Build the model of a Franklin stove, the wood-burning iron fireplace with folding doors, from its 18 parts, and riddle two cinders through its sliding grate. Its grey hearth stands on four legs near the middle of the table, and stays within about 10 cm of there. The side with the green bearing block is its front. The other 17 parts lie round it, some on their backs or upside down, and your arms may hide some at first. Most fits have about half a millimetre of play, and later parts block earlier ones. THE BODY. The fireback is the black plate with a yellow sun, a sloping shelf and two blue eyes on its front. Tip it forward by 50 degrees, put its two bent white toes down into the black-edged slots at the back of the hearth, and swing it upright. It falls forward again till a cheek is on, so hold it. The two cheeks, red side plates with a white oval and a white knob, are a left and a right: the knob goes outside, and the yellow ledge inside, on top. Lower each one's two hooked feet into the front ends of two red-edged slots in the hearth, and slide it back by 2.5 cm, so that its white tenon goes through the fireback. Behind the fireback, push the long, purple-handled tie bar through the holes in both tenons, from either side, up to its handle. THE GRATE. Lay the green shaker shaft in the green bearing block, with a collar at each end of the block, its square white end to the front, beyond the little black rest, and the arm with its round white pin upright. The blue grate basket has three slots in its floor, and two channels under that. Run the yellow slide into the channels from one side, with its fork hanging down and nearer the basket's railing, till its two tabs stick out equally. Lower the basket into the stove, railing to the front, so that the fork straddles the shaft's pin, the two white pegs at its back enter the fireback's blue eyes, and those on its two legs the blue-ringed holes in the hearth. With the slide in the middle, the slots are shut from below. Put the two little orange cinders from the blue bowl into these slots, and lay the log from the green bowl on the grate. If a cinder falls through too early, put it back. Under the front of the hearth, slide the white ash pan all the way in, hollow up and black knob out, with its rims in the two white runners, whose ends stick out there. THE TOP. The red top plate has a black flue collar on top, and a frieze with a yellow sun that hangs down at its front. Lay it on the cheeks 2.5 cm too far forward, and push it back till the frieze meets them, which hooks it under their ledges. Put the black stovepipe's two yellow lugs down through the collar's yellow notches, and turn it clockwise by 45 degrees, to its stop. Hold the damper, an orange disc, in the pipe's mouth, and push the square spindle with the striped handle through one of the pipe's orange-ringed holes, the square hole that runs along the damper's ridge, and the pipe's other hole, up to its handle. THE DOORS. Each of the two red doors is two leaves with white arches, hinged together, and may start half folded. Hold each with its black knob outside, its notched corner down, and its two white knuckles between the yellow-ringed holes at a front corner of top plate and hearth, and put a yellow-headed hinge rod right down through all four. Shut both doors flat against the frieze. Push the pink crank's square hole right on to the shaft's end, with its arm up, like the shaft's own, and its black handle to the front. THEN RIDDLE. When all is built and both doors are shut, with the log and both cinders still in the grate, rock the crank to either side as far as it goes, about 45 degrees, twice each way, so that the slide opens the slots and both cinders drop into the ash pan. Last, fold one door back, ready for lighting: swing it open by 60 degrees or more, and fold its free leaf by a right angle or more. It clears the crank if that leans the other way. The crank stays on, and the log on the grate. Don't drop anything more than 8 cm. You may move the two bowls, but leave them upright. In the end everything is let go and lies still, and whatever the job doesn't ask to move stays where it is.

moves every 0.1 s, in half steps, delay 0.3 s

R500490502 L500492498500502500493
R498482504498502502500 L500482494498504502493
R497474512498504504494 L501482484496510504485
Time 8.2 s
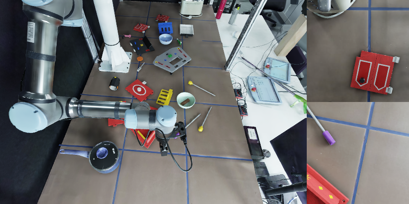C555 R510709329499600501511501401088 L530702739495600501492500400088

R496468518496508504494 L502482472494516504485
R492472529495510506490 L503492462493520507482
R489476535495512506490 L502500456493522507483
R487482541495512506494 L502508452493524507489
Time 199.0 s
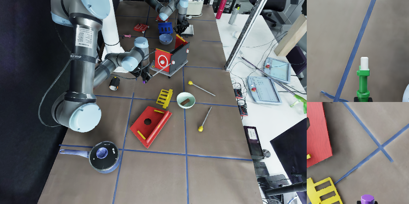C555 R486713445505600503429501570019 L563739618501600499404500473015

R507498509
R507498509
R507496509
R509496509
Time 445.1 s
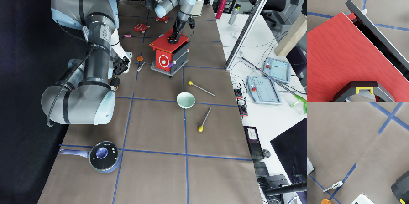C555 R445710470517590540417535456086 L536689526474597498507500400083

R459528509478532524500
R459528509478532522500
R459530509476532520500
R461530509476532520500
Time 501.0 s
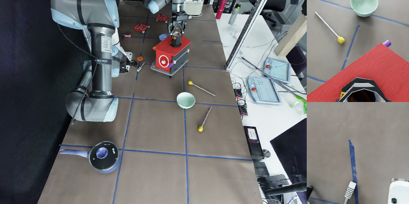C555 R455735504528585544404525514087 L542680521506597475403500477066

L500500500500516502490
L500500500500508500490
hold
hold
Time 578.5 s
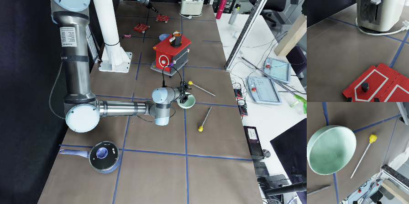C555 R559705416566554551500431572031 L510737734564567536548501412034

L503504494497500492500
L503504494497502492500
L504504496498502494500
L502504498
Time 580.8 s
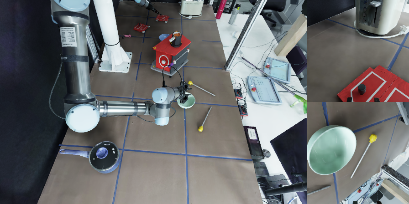C555 R559705416566554551500431572031 L513740733568564535548497412034

L536532517
L536530517
L533528515
L531528515
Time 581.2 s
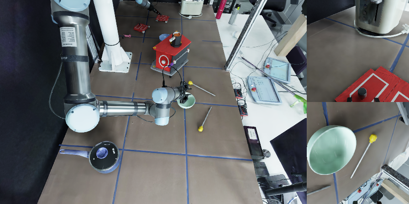C555 R559705416566554551500431572031 L516743735568564535548497412034

L527524514
L523522512
L517514509
L511510507
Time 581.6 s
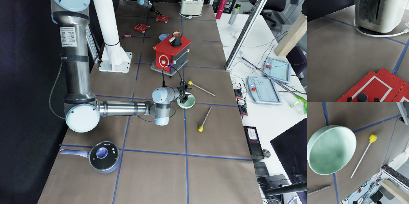C555 R559705416566554551500431572031 L520747737568564535548497412034

L506504503500498498466
L502502502500498498466
L502500502500498498466
hold
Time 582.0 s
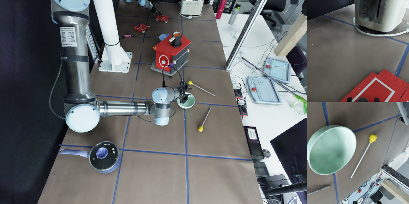C555 R559705417566554551500431572031 L522749738568564535548497412034

L500500500502500500480
L500500500500500500484
L500500500500500500484
L500500498500500500484
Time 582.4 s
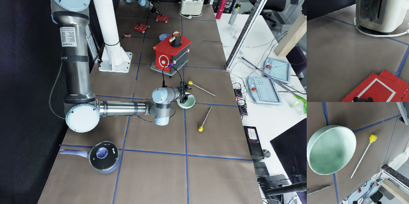C555 R559705417566554551500431572031 L523749738569563536549497413016

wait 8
L500492502
L500484502
L500472502
L500462506
L499454508
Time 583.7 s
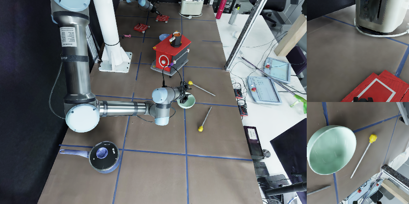C555 R559705417566554551500431572031 L523749738569563536549497413016

L499450506
L499448506
L499448506
L500448506
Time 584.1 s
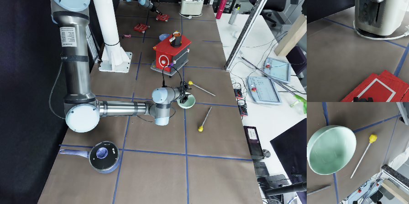C555 R559705417566554551500431572031 L523745738569563536549496413016

L500456506
L500462506
L499472506
L499482506
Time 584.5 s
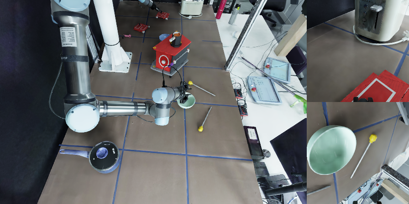C555 R559705417566554551500431572031 L523739738569563536549496413016

L499488506
L499492506
L499496506
L499496506
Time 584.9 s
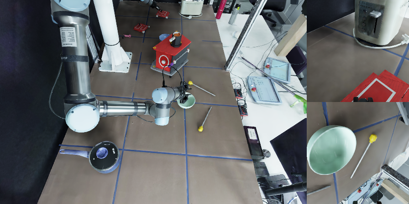C555 R559705417566554551500431572031 L523736738569563536549496413016

L500498506
L500498504
hold
hold
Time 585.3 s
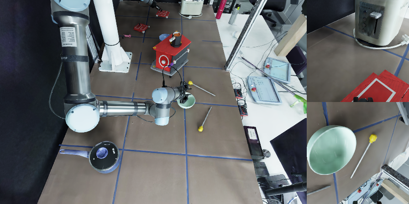C555 R559705417566554551500431572031 L523735738569563536549497413016

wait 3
L500492498502504504490
L500484494502506506490
L497478484505510510490
L496474474505514512490
L495480464507516513490
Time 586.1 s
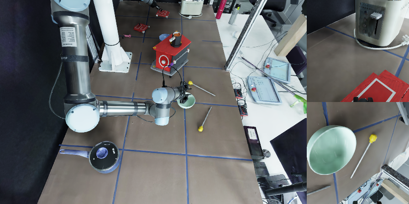C555 R559705417566554551500431572031 L523735738568563536549497413016

L494486456507518513490
L494492452505520514490
L494494450505520514490
L494498450505520514490
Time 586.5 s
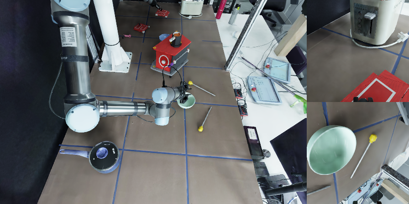C555 R559705417566554551500431572030 L522732736567566534544501410016

L494498448505518512490
L496500448503518512490
L496500446503518512490
L496502446503518512490
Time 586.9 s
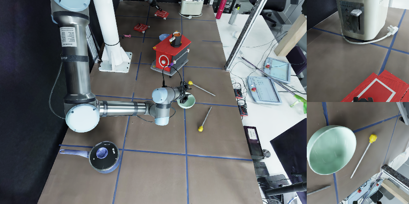C555 R559705417566554551500431572030 L522732731566569530537506407016

L495502444503518512490
L495502442501518512490
L495502442501518510490
L493502442501518510490
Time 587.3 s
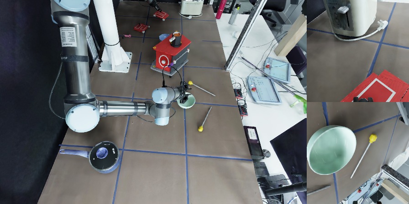C555 R559705417566554551500431572030 L521732725565571527529510405016

L493500442501518510490
L493500442501518510490
L493500442499518510490
L493500442499518510490
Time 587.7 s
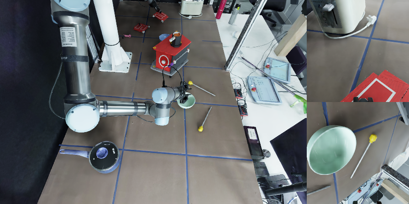C555 R559705417566554551500431572030 L520732719563574523522512403016

L495498444499518510490
L495498444499520508490
L495498442499520508490
L493496442499520508490
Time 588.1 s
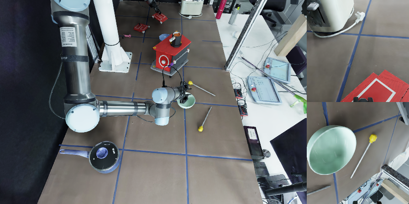C555 R559705417566554551500431572030 L519732713561577519514513402016

L493496442499520508490
L493496442499518508490
L493496442499518508490
L493496442499520508490
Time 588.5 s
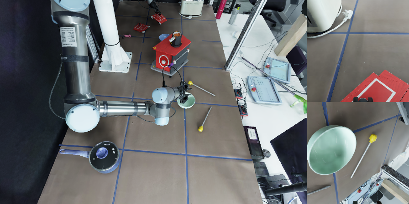C555 R559705417566554551500431572030 L518732707560579514505513401016

L493494442497520508490
L493494442497520506490
L493494444497520506490
L493494444497520506490
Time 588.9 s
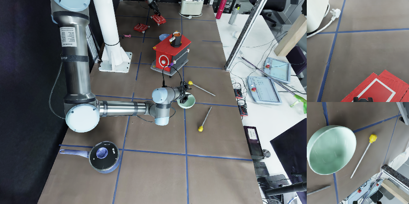C555 R559705417566554551500431572030 L517731701558581509497514401016

L493494444497520506490
L493494444497520506490
L493492442497520506490
L493492442497520506490
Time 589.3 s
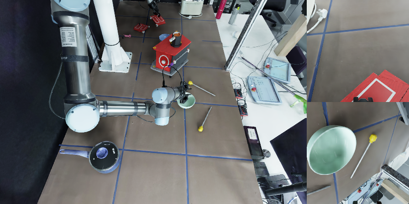C555 R559705417566554551500431572030 L517731696556583505490513401016

L493492442497520506490
L493492442496522504490
L493492442494522504490
L493492442494522504490
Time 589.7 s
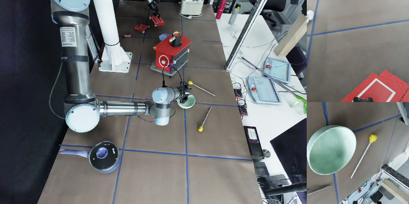C555 R559705417566554551500431572030 L516730690554584499480511403016

L493492442494522504490
L493492442494522504490
L493492444494522504490
L493492444494522504490
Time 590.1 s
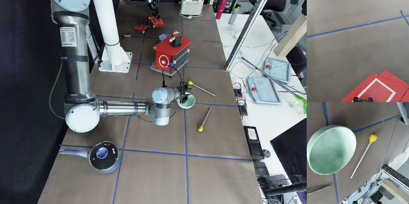C555 R559705417566554551500431572030 L515729684551585493471509405016

L493492444494522502490
L493490444494522502490
L493490442494522502490
L493490442494522502490
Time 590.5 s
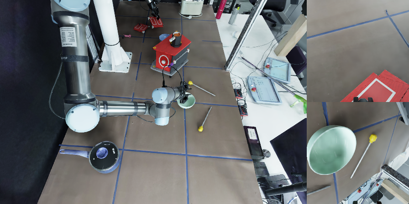C555 R559705417566554551500431572030 L514728678549586487463507407016

L493490442494522502490
L493490444494522502490
L493490444492522501490
L493490444492524501490
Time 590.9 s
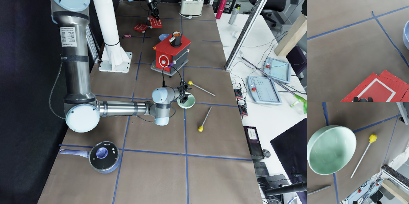C555 R559705417566554551500431572030 L513727672546587481455505411016

L493490444492524501490
L493492444492524501490
L494492446492524501490
L494492446492524499490
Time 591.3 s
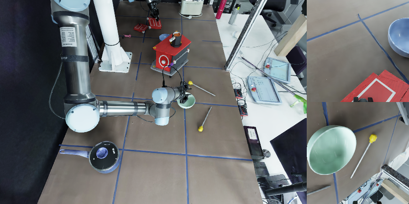C555 R559705417566554551500431572030 L512726666544586474446502416016

L494492446492524499490
L494492446492524499490
L494492446492524499490
L494492446492524499490
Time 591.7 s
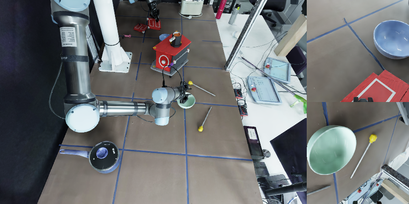C555 R559705417566554551500431572030 L511725660540586468438499421016

L494492446492524497490
L494492446492524497490
L494490446492524495490
L494490446492524495490
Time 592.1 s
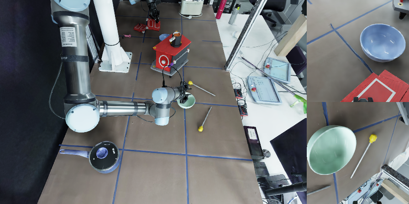C555 R559705417566554551500431572030 L510724654537584461431497428016

L496490446490524495490
L496492446490524495490
L496492446490524495490
L496492446490524495490
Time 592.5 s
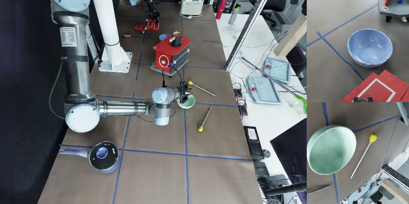C555 R559705417566554551500431572030 L509723648535582455424497435016

L494492446489524493490
L494490446489524493490
L494490446489524491490
L496490446489524491490
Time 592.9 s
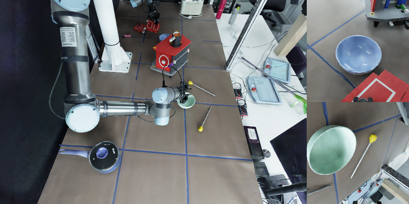C555 R559705417566554551500431572030 L509723642531580448418496443016

L496490446489524491490
L496492446489524489490
L496492446489524489490
L496492446489524487490
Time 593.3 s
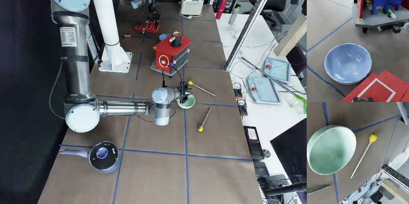C555 R559705417566554551500431572030 L508722636529576442412496452016

L496492448491524487490
L494492446491524487490
L494492446491524487490
L494492446489524487490
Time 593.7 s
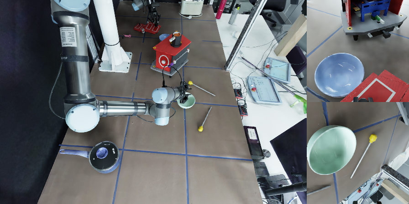C555 R559705417566554551500431572030 L507721630526572436408499461016

L494492446489524487490
L495494458491518489490
L495494460493516489490
L497494462493516489490
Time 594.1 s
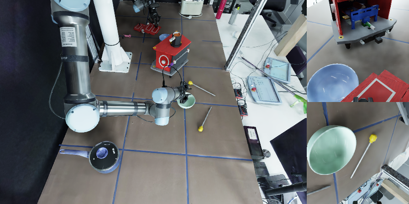C555 R559705417566554551500431572030 L507720624524569431405503470016

L495494462493516489490
L497494464493516489490
L495494464493514489490
L495496468495514488490
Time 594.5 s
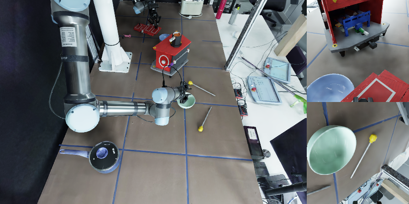C555 R559705417566554551500431572030 L506719619522565427403507477016

L496496472495512490490
L498496474495510492490
L498498476495508492490
L498498476497508492490
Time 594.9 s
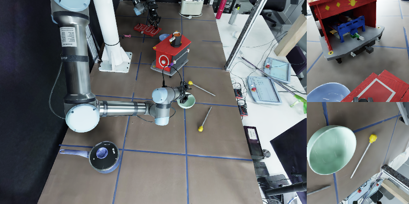C555 R559705417566554551500431572030 L506718616520562424402511483016

L496498478497508492490
L498498480497508492490
L499498482498506494490
L499498482498506494490
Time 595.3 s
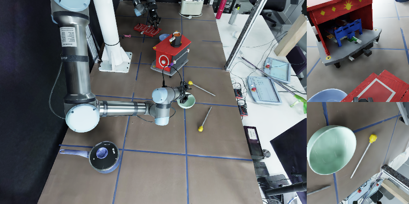C555 R559705417566554551500431572030 L506718613520561423402514486016

L497498484498506496490
L497498484498506496490
L497498486498504496490
L497498486498504496490
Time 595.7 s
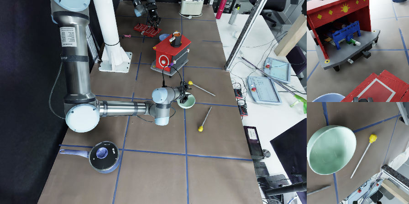C555 R559705417566554551500431572030 L506718611519559422402517489016

L499498486498504496490
L499498486498504496490
L499498486498504496490
L499498486498504496490
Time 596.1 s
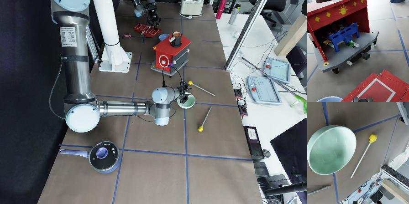C555 R559705417566554551500431572030 L506718610519559421402518491016

L497498488498504496490
L497498488498504496490
L497498488498504496490
L499498488
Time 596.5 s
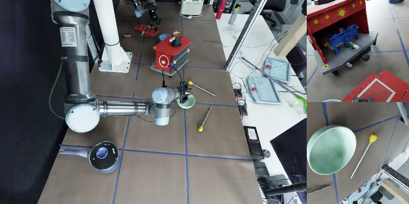C555 R559705417566554551500431572030 L506717609518558420402520492016

L499498490
L499500492
L500500494
L498500494
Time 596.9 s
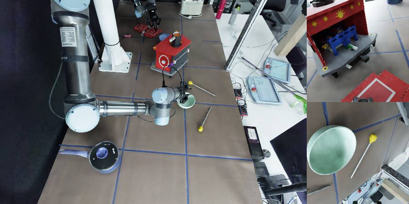C555 R559705417566554551500431572030 L506717608518557420403521493016

L498500496
hold
hold
hold
L501498488500506494490
